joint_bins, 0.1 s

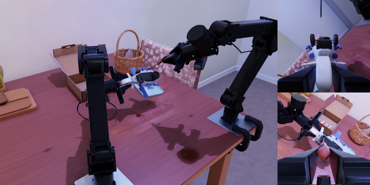R joints 81 62 64 -48 51 -162, 168 -66 281, 83 33 -45, 49 -81 32, 17. L joints -24 120 54 59 72 -128, 325 -13 136, -9 -99 -5, -68 10 -72, 24. Camera -486 516 633, 71 -50 -50, -57 -82 0

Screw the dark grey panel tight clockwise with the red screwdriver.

127 128 127 131 127 126 0 128 128 128 128 128 128 0
